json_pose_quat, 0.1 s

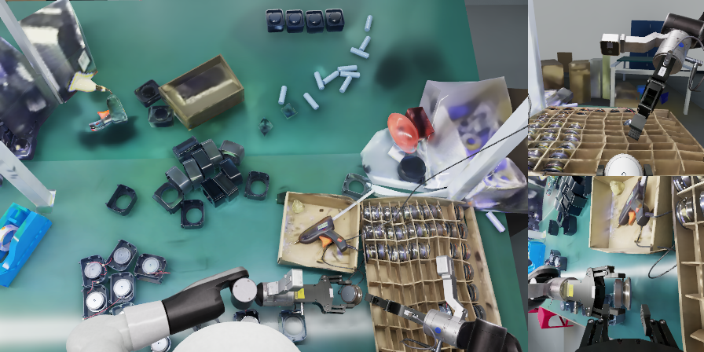R 270 -316 158, 46 65 -61, -4 -67 -74, 39. L 292 -254 119, -1 -99 -10, -100 0 5, 49. Camera 76 -25 1269, 43 -3 -90, -3 -100 2
{"right": {"position": [0.270, -0.316, 0.158], "rotation": [0.391, -0.890, 0.112, -0.209], "gripper": 0.039}, "left": {"position": [0.292, -0.254, 0.119], "rotation": [0.487, 0.536, -0.513, 0.461], "gripper": 0.049}}

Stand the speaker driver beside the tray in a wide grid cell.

{"right": {"position": [0.273, -0.312, 0.155], "rotation": [0.390, -0.889, 0.112, -0.209], "gripper": 0.040}, "left": {"rotation": [0.487, 0.535, -0.513, 0.462], "gripper": 0.029}}
